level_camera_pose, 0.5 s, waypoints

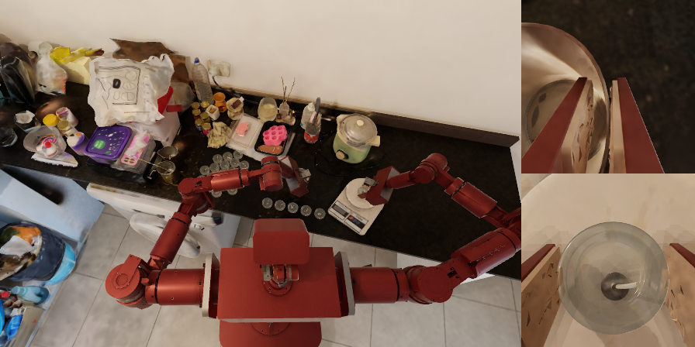R 404 1077 501, -36 91 22, 51 0 86, 41. L 165 1061 532, 51 85 15, 29 0 -96, 6. Camera 1137, -1 88 48, 100 1 0
R601769375464591522551500586041 L541765383551585515529500404006

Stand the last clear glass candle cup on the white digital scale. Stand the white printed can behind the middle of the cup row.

R601768375464591522551500586056 L541766383551585515529500404030
